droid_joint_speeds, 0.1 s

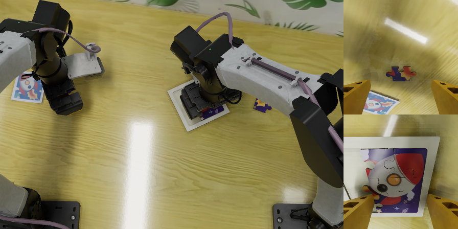R joints 42 113 75 -53 0 15, 261 -76 14, -1 -1 -100, 44 -90 0, 68. L joints -11 100 62 -53 1 55, 288 255 34, -1 0 -100, -91 -41 1, 84. Camera -6 -9 857, 27 2 -96, 1 -100 -2

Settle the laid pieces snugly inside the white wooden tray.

[0.01, -0.01, -0.02, 0.00, -0.02, 0.01, 0.19, 0.00, 0.00, 0.00, 0.00, 0.00, 0.00, 0.11]
